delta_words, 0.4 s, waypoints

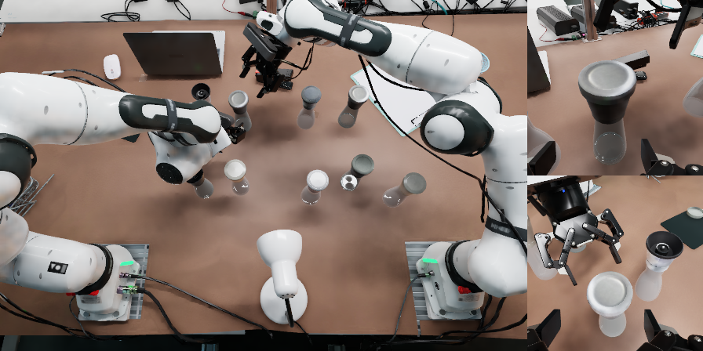R -62 838 569, -56 72 -41, -58 2 81, 89. L -132 913 496, 31 60 74, 92 0 -38, 89. Camera 1044, -2 95 32, 100 2 0

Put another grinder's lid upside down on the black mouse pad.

R left 7 up 1 away 2 tipnear 1 ccw 1 tipleft 3 L right 1 down 7 near 13 tipnear 1 cw 1 close 1
